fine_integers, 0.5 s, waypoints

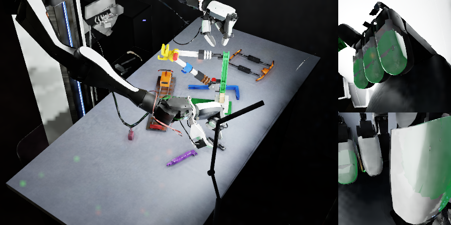R 623 -29 25, 26 -3 -97, -14 -99 -1, 33, tips 33 102 73, 35 44 78, 22 75 8, 38 73 -4, 53 71 -16. L 477 226 224, 37 -74 -56, 93 26 27, 23, tips 27 -98 78, 26 -48 80, 19 -74 16, 36 -73 4, 52 -73 -7. Camera 999 -866 1044, -40 59 -70, 83 56 0
62294,-2946,2545,30963,-2212,4100,3288,3339,10151,7327,3479,4407,7806,2174,7505,826,3809,7264,-436,5334,7077,-1611,47728,22609,22419,14435,16569,-4464,2320,2691,-9781,7849,2614,-4806,7996,1908,-7376,1603,3553,-7334,425,5177,-7321,-742

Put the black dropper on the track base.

62404,-2847,1197,30949,-2285,4124,3094,3342,10120,7322,3481,4514,7773,2177,7505,830,3809,7264,-436,5333,7077,-1612,47740,22601,22437,14359,16602,-4518,2833,2696,-9706,7835,2616,-4919,7957,1908,-7376,1602,3552,-7334,424,5177,-7321,-742
